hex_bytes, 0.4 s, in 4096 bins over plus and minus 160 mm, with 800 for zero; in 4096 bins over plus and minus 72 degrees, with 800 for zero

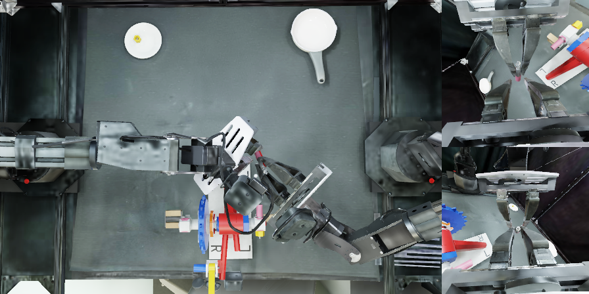R 74 604 1, -70 24 67, 52 -46 72, 11. L 57 616 24, 63 78 1, -54 45 -72, 29. Camera 832, -1 100 6, 100 1 0

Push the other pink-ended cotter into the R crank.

8038037FF800800800FFF7FE7FC6EC80080080088E
